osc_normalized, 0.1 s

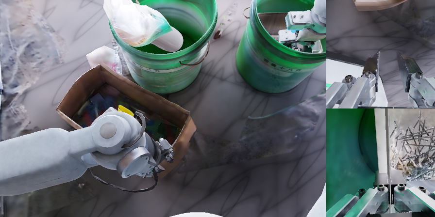R 510 -548 145, 1 2 -100, 98 -20 0, 2. L 243 -69 323, -5 -29 -96, 45 -86 23, 24. Camera 103 -26 1188, 31 -7 -95, -24 -97 0

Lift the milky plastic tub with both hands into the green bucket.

[0.007, -0.009, -0.031, 0.000, 0.000, 0.000, 1.00, 0.000, 0.000, 0.000, 0.000, 0.000, 0.000, 0.53]
